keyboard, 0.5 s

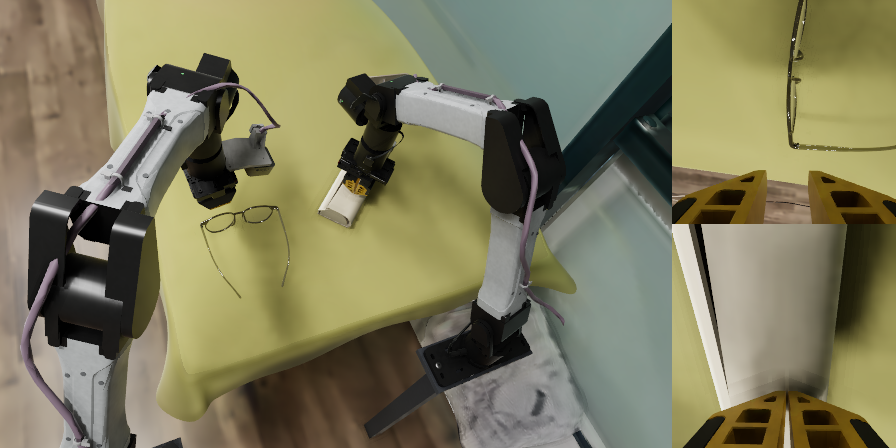R 183 734 592, -5 100 -1, 91 4 -42, 0. L -81 642 475, 8 98 16, 46 11 -88, 20. Camera 780, 16 82 55, 98 -19 0

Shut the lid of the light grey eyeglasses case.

L> a2 r5 s2 i1
